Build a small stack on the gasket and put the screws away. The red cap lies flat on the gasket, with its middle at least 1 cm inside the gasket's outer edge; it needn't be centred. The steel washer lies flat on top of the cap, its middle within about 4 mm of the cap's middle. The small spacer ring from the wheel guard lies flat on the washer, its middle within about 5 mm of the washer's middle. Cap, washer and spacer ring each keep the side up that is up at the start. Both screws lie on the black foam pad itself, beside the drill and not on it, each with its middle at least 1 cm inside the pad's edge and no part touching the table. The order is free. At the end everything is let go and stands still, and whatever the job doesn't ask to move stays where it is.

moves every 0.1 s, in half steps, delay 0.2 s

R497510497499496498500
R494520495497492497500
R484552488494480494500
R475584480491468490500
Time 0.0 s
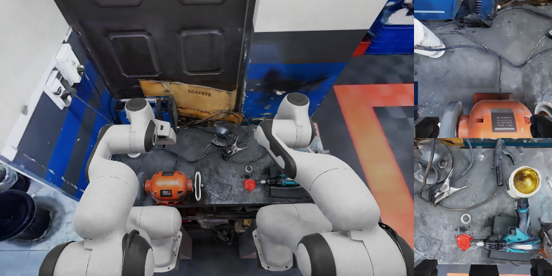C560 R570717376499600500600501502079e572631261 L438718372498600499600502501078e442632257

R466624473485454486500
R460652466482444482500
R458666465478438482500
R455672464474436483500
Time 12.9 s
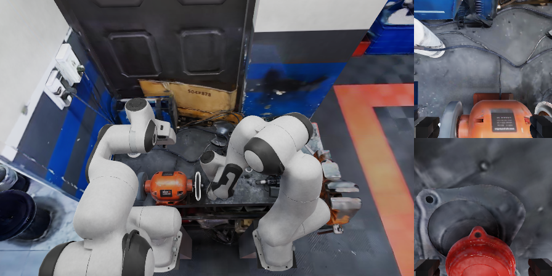C560 R516788352524596485549502587073e550638332 L438718372498600499600502501078e442632257

R657472594510548512500
R648498586508546512500
R629516580507544510500
R596532560505536509500
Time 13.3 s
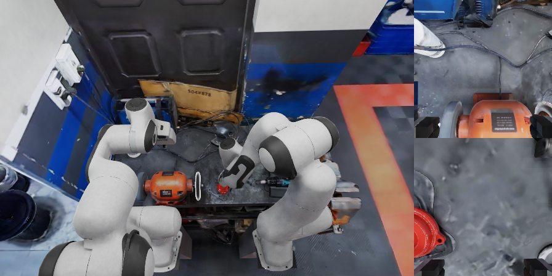C560 R537784366516598486569499573066e560634329 L438718372498600499600502501078e442632257

R567548546502530508500
R537550533502518506500
R519546528499512504500
R506532521499508502500
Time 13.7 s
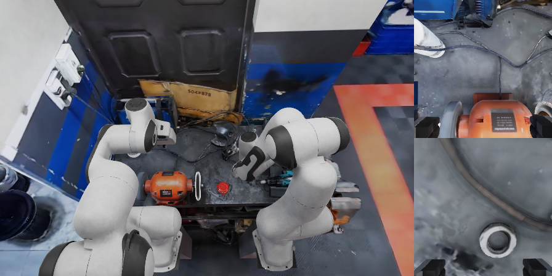C560 R551788373510599488580499559066e565636334 L438718372498600499600502501078e442632257

R500518519
R499508517
R498502515
R500500515
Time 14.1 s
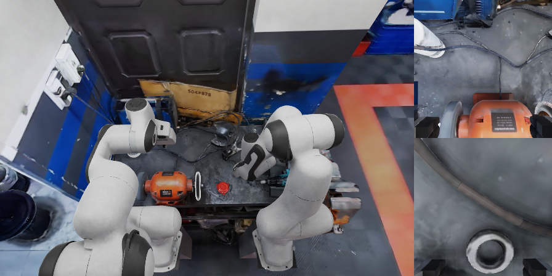C560 R552792374509599486582501557066e565639339 L438718372498600499600502501078e442632257

R500500513
R500500513
R500500508
hold
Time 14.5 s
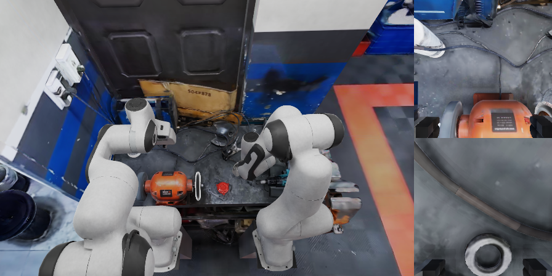C560 R551791376509599487582500557066e565639340 L438718372498600499600502501078e442632257

hold
hold
hold
hold
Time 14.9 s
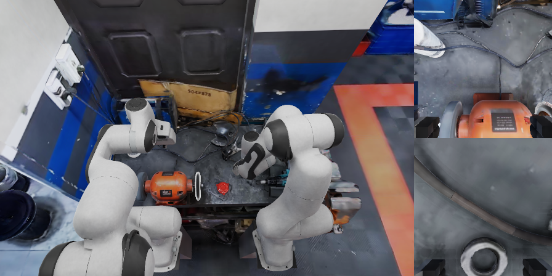C560 R552792376508599487583500556066e566639340 L438718372498600499600502501078e442632257

hold
hold
hold
hold
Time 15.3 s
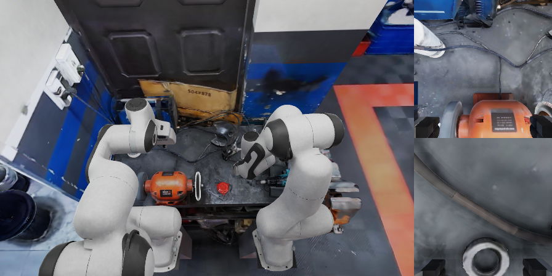C560 R551792376508599487582501557066e566639340 L438718372498600499600502501078e442632257

R502502499
R504506499
R504508499
R504512499
R504512501
R505510503
R505510503502498499495
R503508503502498499495
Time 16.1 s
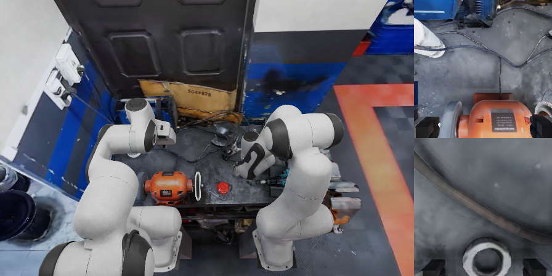C560 R551793376509599486583501556066e566640341 L438718372498600499600502501078e442632257

R503506503502498499491
R503506503502500499494
R501504502502500501492
R499504502502500501506
